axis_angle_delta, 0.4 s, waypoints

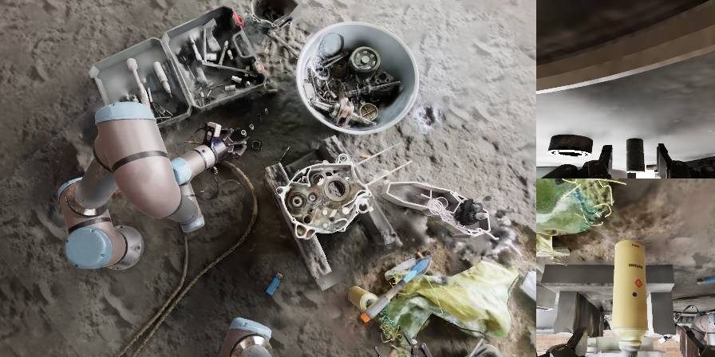R 427 -495 163, 31 85 -42, -94 34 0, 87. L 580 278 22, 85 -1 -52, 0 100 0, 45. Camera 374 -68 1097, 14 15 -98, 71 -71 0

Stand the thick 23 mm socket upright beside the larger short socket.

right gripper: 8.7
left position: -2.4 1.3 4.2; rotation: 0.23 0.95 -0.23 4.7; gripper: 4.5
